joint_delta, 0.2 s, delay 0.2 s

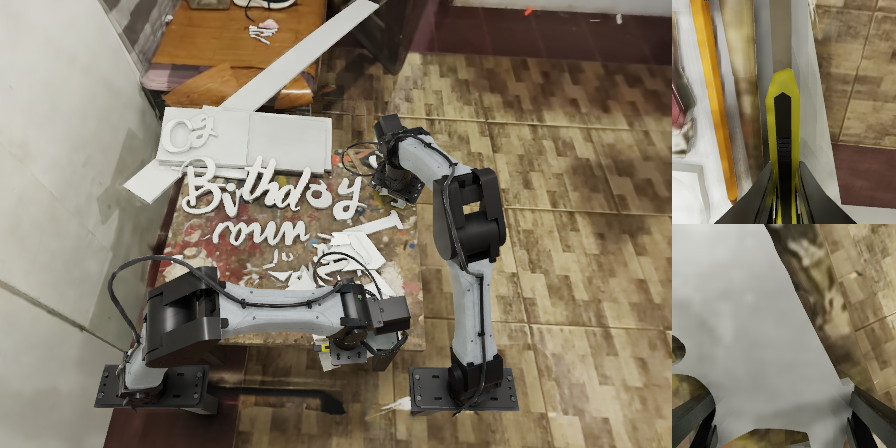R joints 16 131 102 -53 8 44, 460 -203 16, 17 -10 -98, -47 -88 1, 74. L joints -79 120 88 -58 0 6, 77 -73 31, 0 0 -100, -100 -9 0, 14. Camera -107 -44 883, 48 -1 -88, 1 -100 1

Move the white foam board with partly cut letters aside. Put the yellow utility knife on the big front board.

R500498495506500500512 L500494493506500500515
